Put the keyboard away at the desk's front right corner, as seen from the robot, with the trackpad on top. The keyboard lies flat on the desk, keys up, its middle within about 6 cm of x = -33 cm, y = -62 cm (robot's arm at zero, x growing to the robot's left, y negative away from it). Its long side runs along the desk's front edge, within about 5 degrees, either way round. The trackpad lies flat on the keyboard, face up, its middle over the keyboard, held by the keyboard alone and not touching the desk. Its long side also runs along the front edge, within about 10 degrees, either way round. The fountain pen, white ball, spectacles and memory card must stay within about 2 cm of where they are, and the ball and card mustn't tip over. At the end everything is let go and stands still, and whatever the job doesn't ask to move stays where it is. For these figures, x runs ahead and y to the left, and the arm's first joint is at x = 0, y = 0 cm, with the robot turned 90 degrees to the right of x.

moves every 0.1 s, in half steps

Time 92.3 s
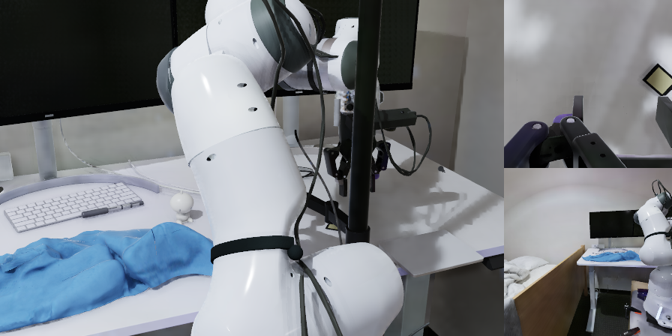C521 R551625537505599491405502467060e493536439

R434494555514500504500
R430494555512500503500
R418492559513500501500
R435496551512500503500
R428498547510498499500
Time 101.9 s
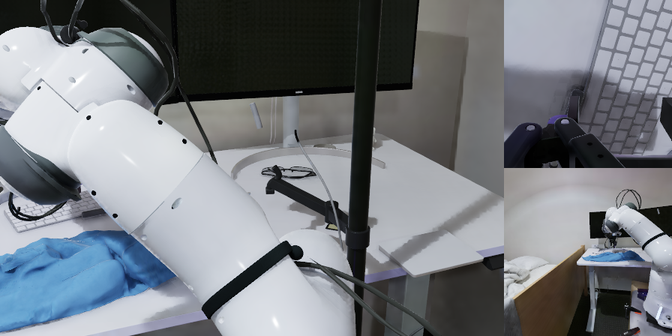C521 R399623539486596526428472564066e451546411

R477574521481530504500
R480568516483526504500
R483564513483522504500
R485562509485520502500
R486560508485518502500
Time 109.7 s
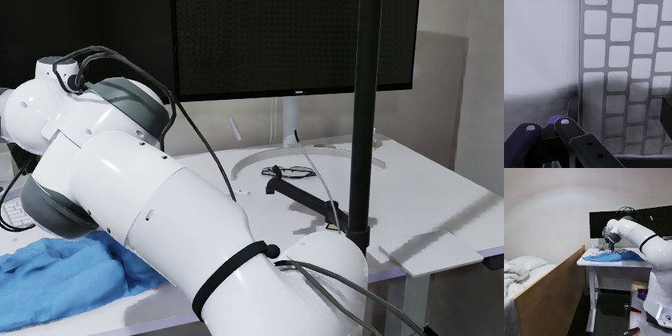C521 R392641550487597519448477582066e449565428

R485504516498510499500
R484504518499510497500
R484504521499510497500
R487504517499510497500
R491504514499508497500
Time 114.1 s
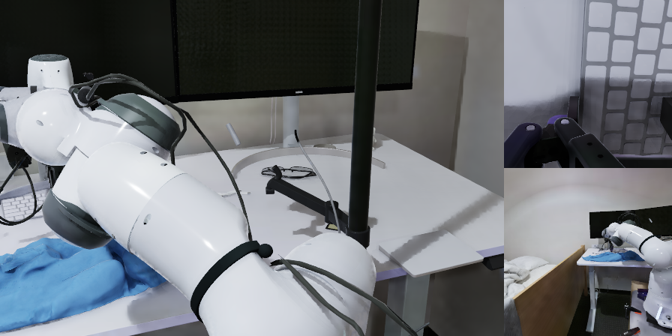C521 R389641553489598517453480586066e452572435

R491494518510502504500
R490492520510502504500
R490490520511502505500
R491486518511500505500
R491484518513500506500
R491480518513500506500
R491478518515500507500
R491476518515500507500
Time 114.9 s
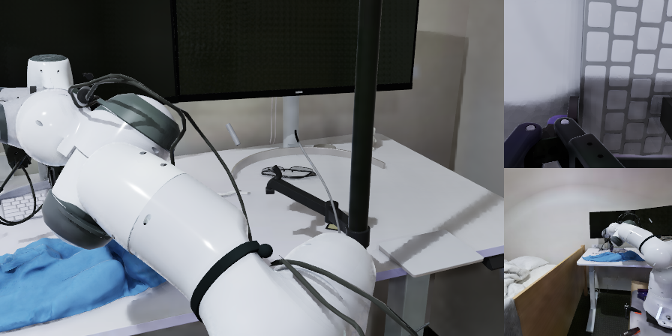C521 R389641553490598517454480586066e452572435

R491474518515500507500
R491472518514500509500
R491472518514500509500
R491472518514500509500
R491472518514500509500
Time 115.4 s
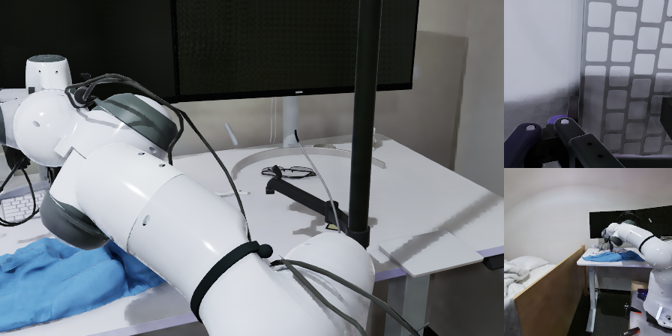C521 R389641553490598518454479586066e451572435

R491472518511500509500
R491472518511500509500
R491472518511500509500
R491472518511500509500
R491472518511500509500
R491472518511500509500
R491472518511500509500
R491472518511500509500
R491472518511500509500
R491472518511500509500
R491468514512500508500
R491466511510500506500
R492466509510500506500
R492464509510500506500
R492464509510500506500
R492464509510500506500
R492464509510500506500
R492464509510500506500
R492464509510500506500
R492464509510500506500
R492464509510500506500
R492464509510500506500
R492464509510500506500
R492466509510500506500
R492466509510500506500
R492464509510500506500
R492466509510500506500
R492464509510500506500
R492466509510500506500
R492466509509500508500
R492466509509500508500
R492466509509500508500
R492466509509500508500
R492466509509500508500
R492466509509500508500
R492466509509500508500
R492466509509500508500
R492466509509500508500
R492466509509500508500
R491470514510498506500
R490476515510498506500
R491476518510498506500
R491476518512498503500
R491474518516498501500
R489474517518496497500
R489474517519498496500
R491472518522498495500
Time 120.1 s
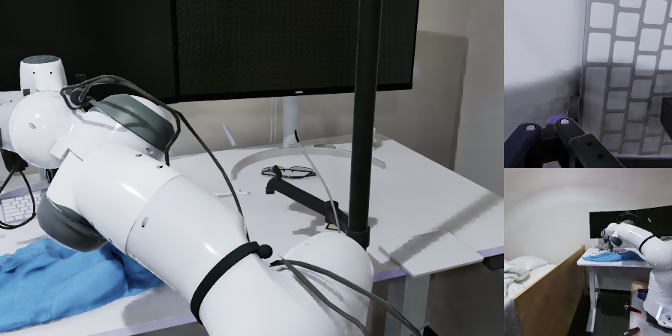C521 R389641553493598521452479585066e450572433

R491472518522498495500
R491472518524498496500
R491472518524500496500
R491472518523500498500
R491472518523498498500
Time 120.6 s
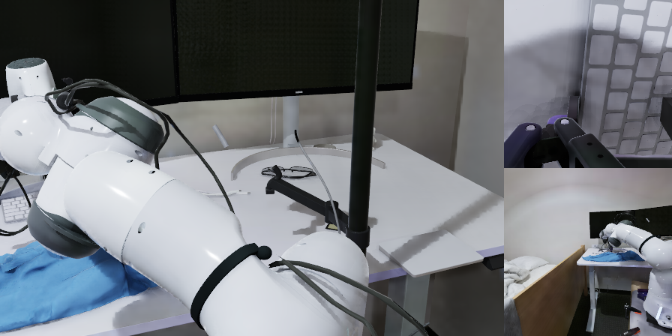C521 R389640553499596527450476583066e448572430

R491472518523498498500
R491470518523498498500
R491470518524498496500
R491470518525498497500
R491470518525498497500
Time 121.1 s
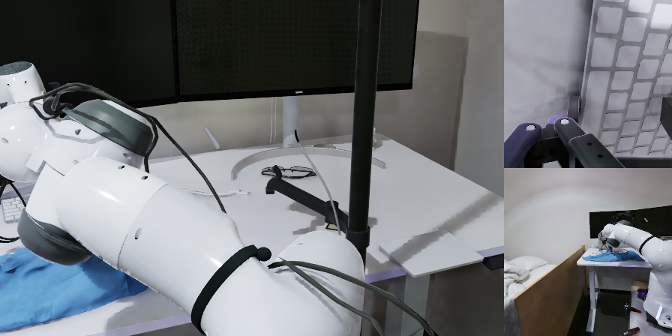C521 R389640553504594533448473581066e445573426

R491470518524496499500
R491470518524496499500
R491470518524496499500
R491470518524496499500
R491470518525496497500
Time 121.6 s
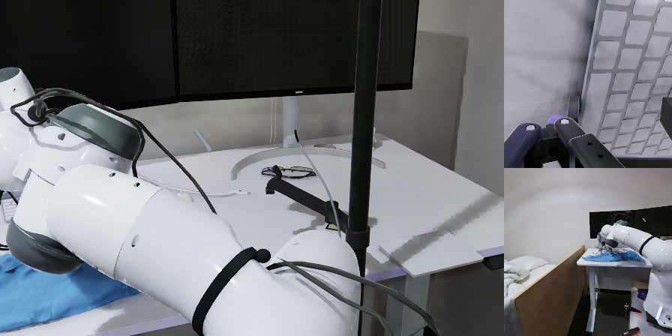C521 R389639553507591540446470579066e443573422

R491470518522496500500
R491472518518496502500
R491472518514496504500
R491472518513496506500
R491472518513496506500
R491472518513496506500
R491472518513496506500
R491472518513496506500
R491472518511496505500
R491472518511496505500
R491472518511496505500
R491472518511496505500
R491472518511496505500
R491472518511496505500
R491472518511496505500
R490476520511498505500
R489478521513498506500
R489478521514502504500
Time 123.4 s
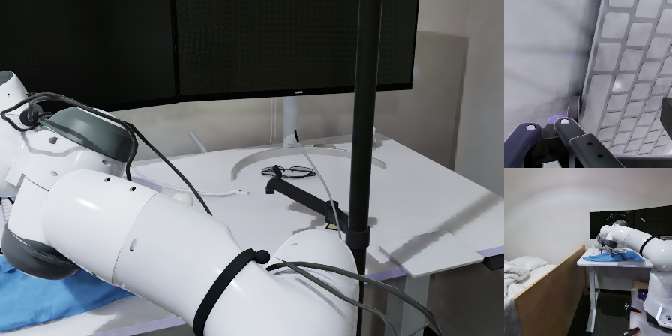C521 R389639553509590543445469578066e441574420

R491478522515506502500
R491476522517510504500
R492476523518512502500
R492478523516512501500
R492478523516512501500
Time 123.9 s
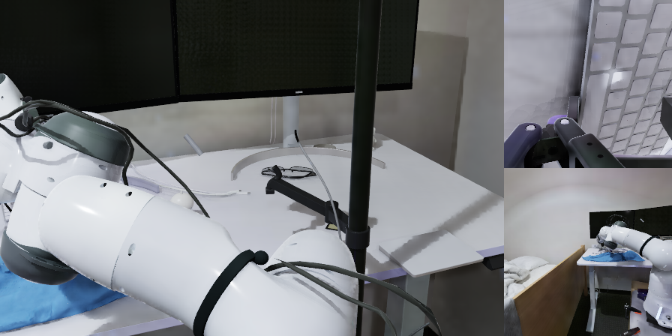C521 R389639553513588545451466581066e441575420

R492478523514512500500
R492478523513512501500
R491476522516508501500
R491476522519506500500
R489474521523504498500
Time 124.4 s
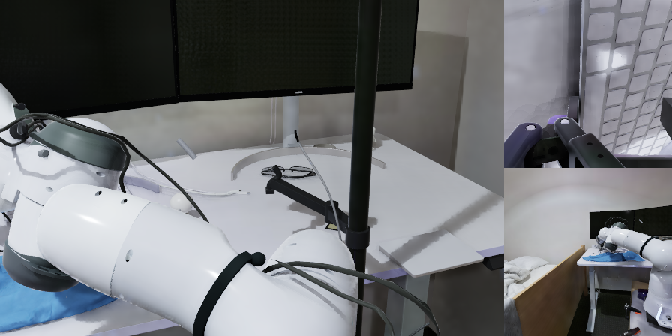C521 R390638554519586548457463583066e440578419

R489474521525502497500
R489472521527500498500
R489472521528500501500
R489472521529500502500
R489472521529500502500
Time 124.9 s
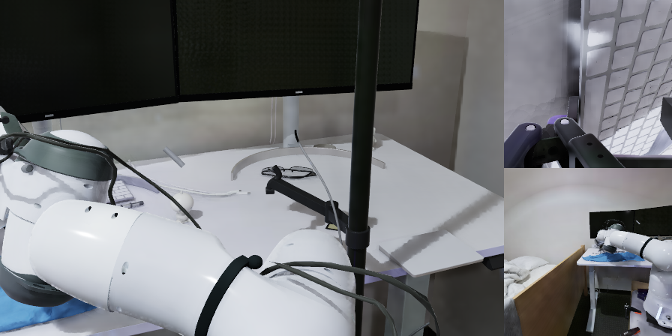C521 R390638553524580555458458580066e438581416

R489472521529500502500
R491472522529500502500
R491472522528500504500
R491472522530500505500
R491472522530500505500
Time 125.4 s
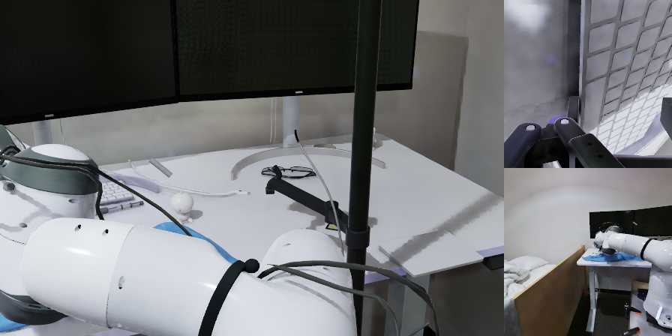C521 R390637553529573562460451577066e436584412

R491472522530500505500
R491472522530500505500
R491472522528500504500
R491474522524498503500
R491476522518496505500
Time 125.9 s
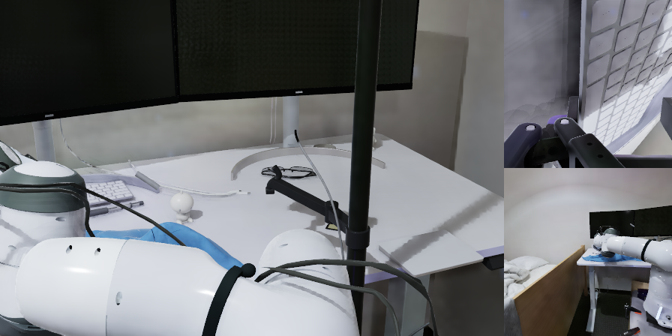C521 R390636553533566568461444573066e434588408

R489476524515496507500
R489476524512494508500
R489478524512494508500
R489478524512494508500
R489478524512494508500e501488503
R489478524509494508500e501488503
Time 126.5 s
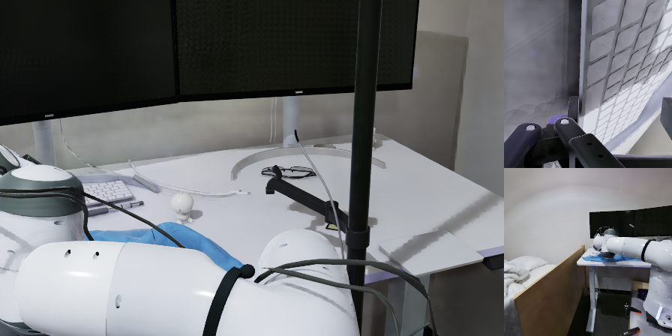C521 R390636553534564569461442572066e434589408

R489478524509492508500
R489478524508492510500
R489478524508492510500
R489478524508492510500
R489478524508492510500
R489478524508492510500
R489478524508492510500
R491478522510496506500
R491478522511500505500
R491478522511504509500
R493478522509506513500
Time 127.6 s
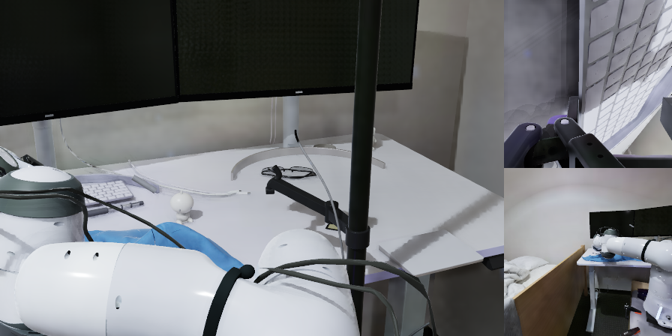C521 R391635553535562570464440571066e434589408

R495480523504508517500
R496480521503510518500e511476531
R493480522502504523500
R492480521503496525500
R491480522502488530500
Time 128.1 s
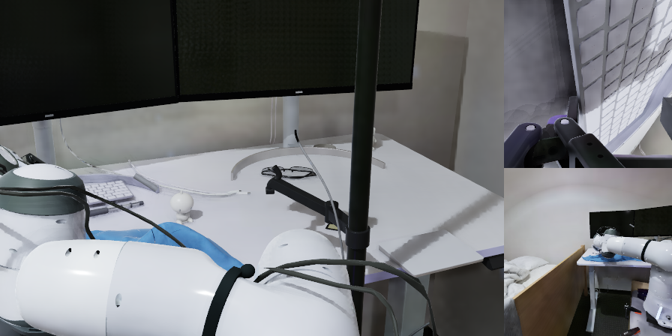C521 R391635553535563569470438572066e434588408

R489480521505482534500
R489480521506478535500
R487480520506476535500
R488480519507476533500
R492480512504476531500
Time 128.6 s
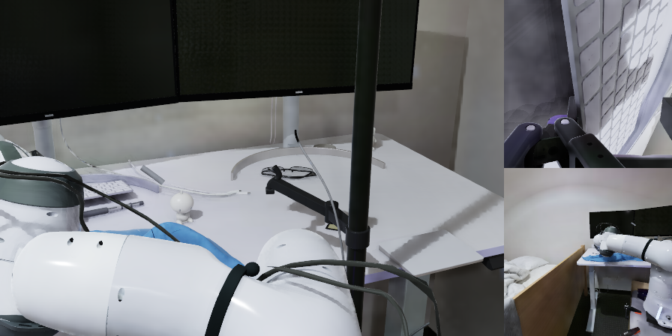C521 R389635557518564575474430566066e434585405

R500482500502478527500
R505482489497478527500
R506482483496478526500
R508482479497480524500
R510482480495480523500
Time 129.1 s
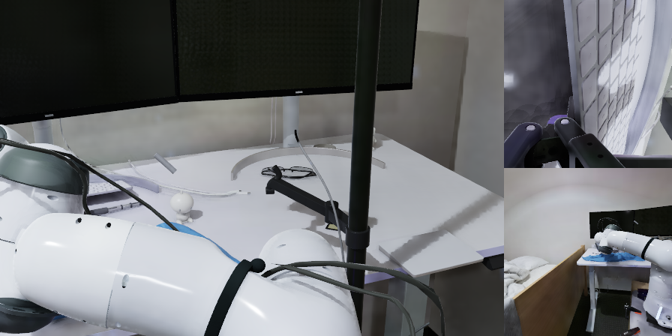C521 R387634559500562579477423560066e434580405

R511484479496478521500
R509484478496478521500
R511484476497478519500
R512484474495478518500
R512484474495478518500
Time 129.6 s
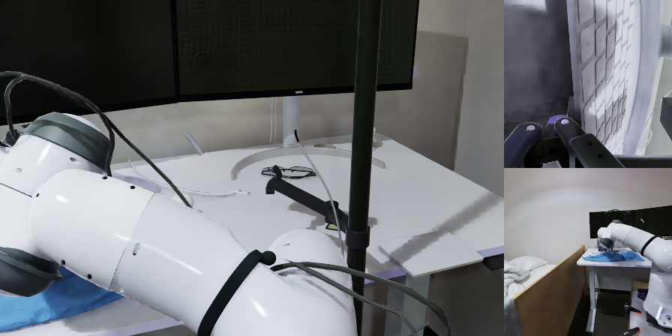C521 R387634559484558580479419555066e439570410

R511484471496476517500
R511484471496476517500
R509484470496476514500
R510482469497476512500
R509484468500480504500
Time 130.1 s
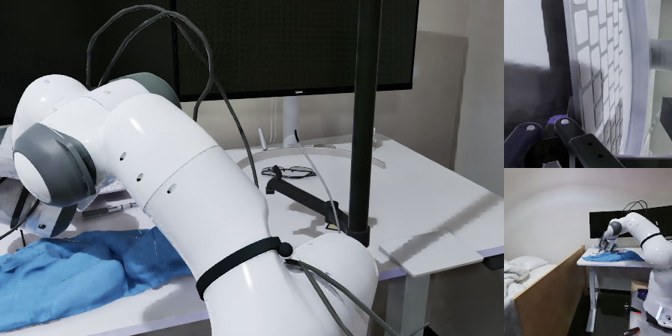C521 R387634560467554577485416552066e453557427

R509484468501486498500
R506484464502490494500
R499486461503492492500
R499486461501492491500
R499488461500492493500
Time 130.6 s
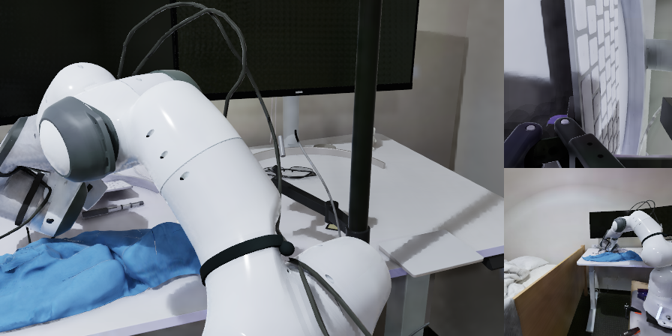C521 R387633560465553577484415551066e459554433

R500490462499494494500
R504496467497496493500
R511506476496498495500
R514516485496500495500e505488496
R516520494
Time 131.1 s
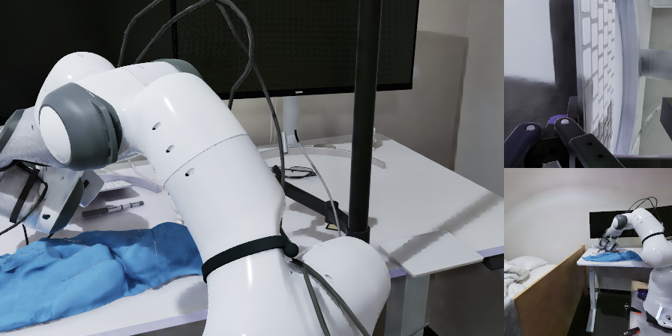C521 R387630555464554576480416550066e460550430

R510516499
R504508505
R500502507
R499500509
R497498508
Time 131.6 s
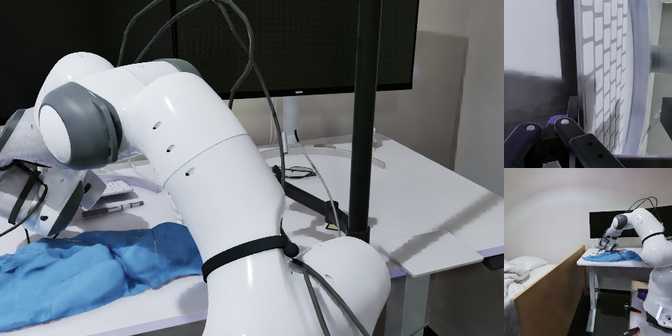C521 R388632555465555576480417551066e460550430

R496498510
R495496508
R495496508
R496498507
R497500505
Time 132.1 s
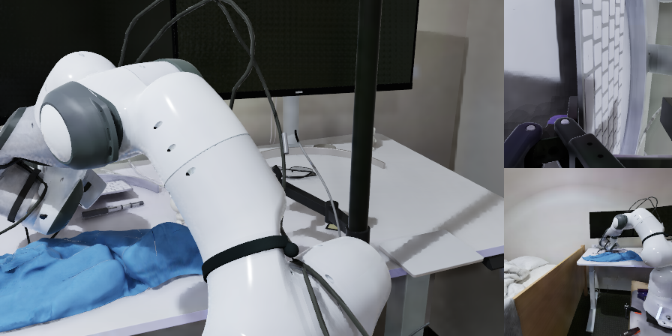C521 R388631555465555576480416551066e460550431

R497504505
R498504503
R498504503
R498498499500496496489
R500492493501494491489
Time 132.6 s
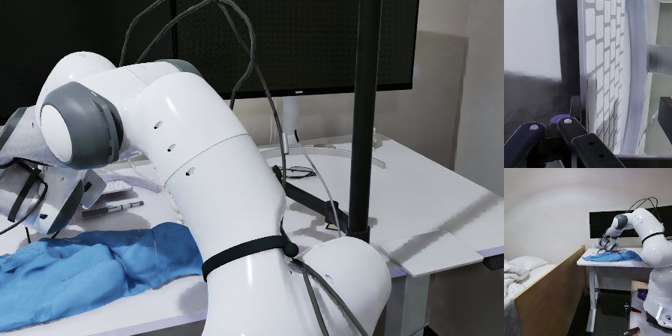C521 R388631555464555576479416551058e460550431

R501488491500494493482
R502486489499498494490
R503484488499498497481
R504482486499500497489
R504482486497500498481
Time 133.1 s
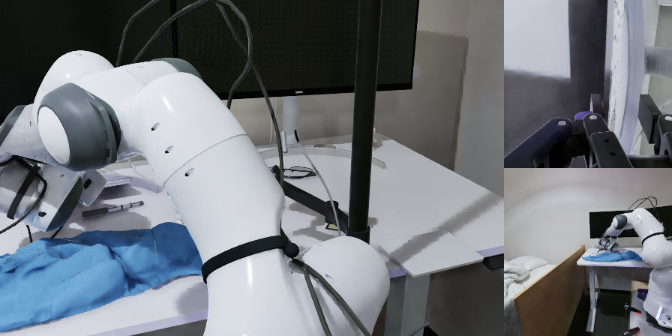C521 R388631556465555575477417550032e460550430

R504484486497500498489
R504484486497500498480
R503484488497498498489
R504488486497498498490
R504492486
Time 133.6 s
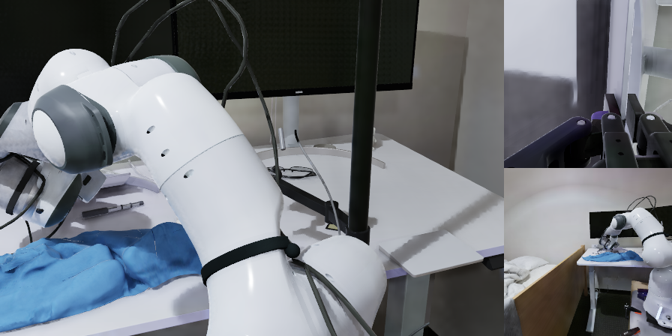C521 R388629556465556575476417551011e459550428

R505492484497500498488
R505492484498500499488
R504492486498500499491
R504494486498500499493
R504494486498500499493
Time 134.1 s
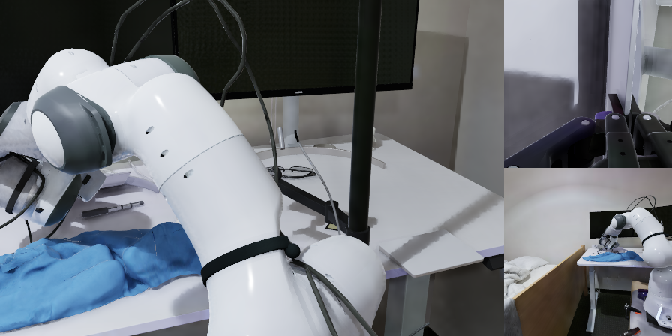C521 R388629556465556575476417551007e458549428

R504494486498500499493
R504494486
R508494488
R508496491
R508496495
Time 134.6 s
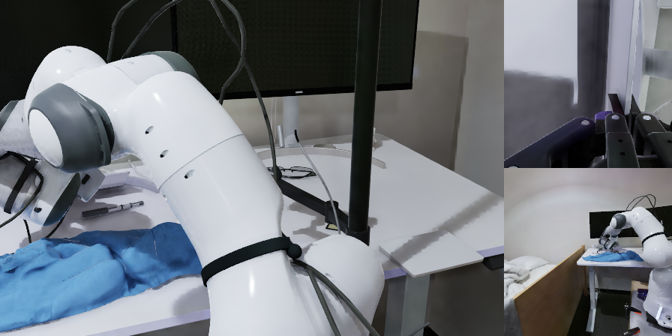C521 R388629554465557574475418551007e458548426

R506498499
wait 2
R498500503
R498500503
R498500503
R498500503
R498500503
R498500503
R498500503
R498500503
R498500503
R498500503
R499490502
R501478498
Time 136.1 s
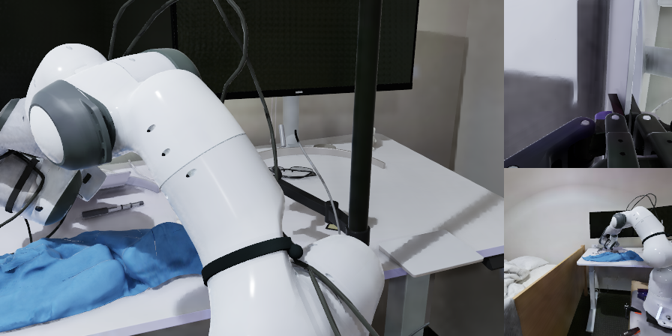C521 R389628553465557574475418552007e459547425

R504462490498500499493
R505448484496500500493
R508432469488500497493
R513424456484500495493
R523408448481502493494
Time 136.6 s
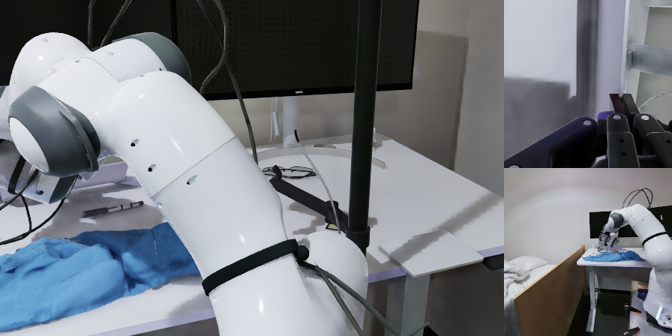C521 R389618552466561572473421555002e457543416

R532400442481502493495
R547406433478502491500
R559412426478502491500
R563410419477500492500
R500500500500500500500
